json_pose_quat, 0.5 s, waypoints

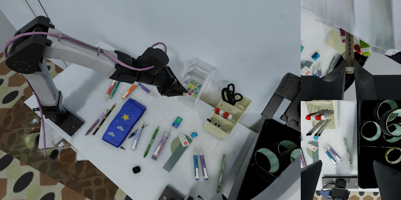R 281 -354 318, 49 -1 -87, 1 -100 1, 87. L 328 -78 145, 60 -56 -58, 52 -28 81, 12. Camera -36 -187 717, 40 28 -87, 58 -82 0
{"right": {"position": [0.281, -0.354, 0.318], "rotation": [0.005, 0.967, 0.007, 0.254], "gripper": 0.087}, "left": {"position": [0.328, -0.078, 0.145], "rotation": [0.433, 0.787, 0.414, 0.151], "gripper": 0.012}}

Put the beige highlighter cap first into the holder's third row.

{"left": {"position": [0.334, -0.082, 0.125], "rotation": [0.425, 0.799, 0.404, 0.135], "gripper": 0.000}}
